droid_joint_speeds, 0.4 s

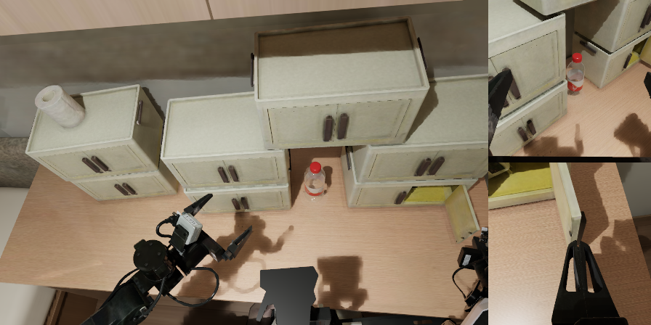R joints -49 69 -8 -29 30 -16, 219 -453 142, 79 -24 -57, -27 -96 3, 0. L joints -45 64 -58 -4 4 6, 248 128 414, 71 -68 -16, -69 -72 1, 110. Camera 3 -5 1059, 49 12 -87, -3 -99 -16

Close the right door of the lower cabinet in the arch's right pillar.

[0.10, 0.45, -0.18, -0.29, 0.04, 0.05, 1.00, 0.00, 0.00, 0.00, 0.00, 0.00, 0.00, 0.00]
